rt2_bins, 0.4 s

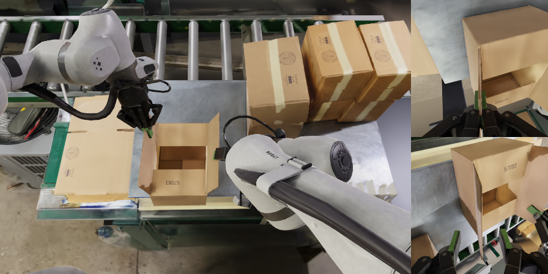R 384 -47 205, 35 49 -80, 2 85 53, 60. L 481 168 165, -40 -21 -89, -2 -97 24, 3. Camera 70 10 958, 45 0 -89, -1 -100 0

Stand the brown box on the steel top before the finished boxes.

0 127 142 105 129 128 128 198 128 127 128 127 129 128 255
